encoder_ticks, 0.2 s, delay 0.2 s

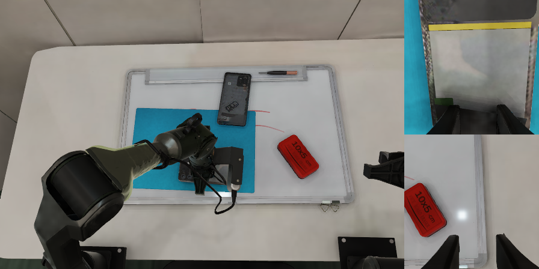R joints 0 42 -42 0 58 0, 199 -302 253, 56 5 -83, 1 -100 -5, 25. L joints -46 115 -64 -2 42 51, 244 50 33, 4 -4 -100, -100 8 -4, 26. Camera 2 12 874, 37 5 -93, 2 -100 -5
2045,2526,1570,2051,2712,2045,25,1521,3351,1320,2023,2521,2630,26

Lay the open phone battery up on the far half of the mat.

2045,2526,1570,2051,2712,2045,25,1520,3357,1263,2027,2611,2621,25
